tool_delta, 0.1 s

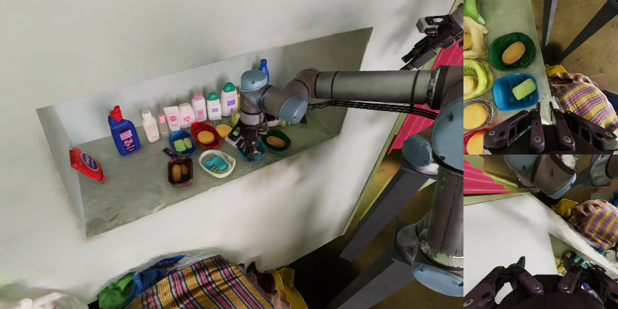R 574 436 808, -41 88 23, -49 -1 -87, 88. L 63 690 636, 0 100 0, 24 0 -97, 22. Camera 757, 0 73 68, 100 0 0

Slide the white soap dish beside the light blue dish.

R500500500500500500501 L418524500500500469501
